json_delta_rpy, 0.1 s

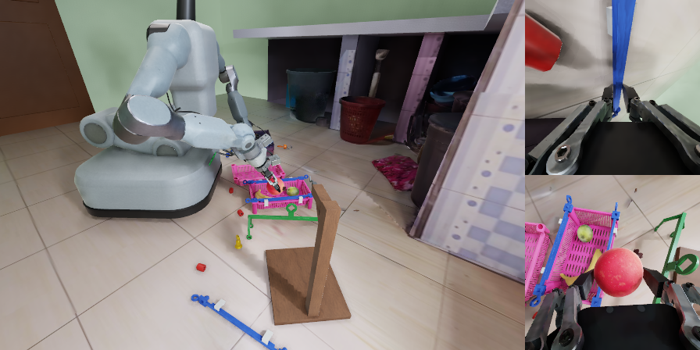R 364 -208 168, 45 19 -87, 40 -91 1, 79. L 72 607 19, -33 62 -72, -80 23 56, 16. Camera 328 -1060 712, -2 87 -49, 100 3 0

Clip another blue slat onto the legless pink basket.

{"right": {"position": {"x": 2.5, "y": 24.7, "z": -5.4}, "rotation": {"roll": -0.1, "pitch": 0.0, "yaw": 1.8}, "grip": 0.37}, "left": {"grip": 0.00}}
